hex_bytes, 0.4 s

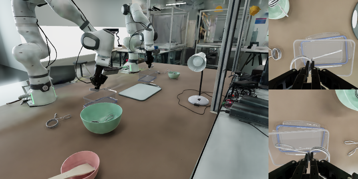R -237 343 917, -27 96 3, -54 -13 -83, 9. L 153 339 1540, 6 99 11, -61 12 -78, 9. Camera 465, 0 36 93, 100 1 0

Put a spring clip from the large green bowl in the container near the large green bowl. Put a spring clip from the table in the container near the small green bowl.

8A27C39A88417D8841FF083982A9CA7A77BA780FFA
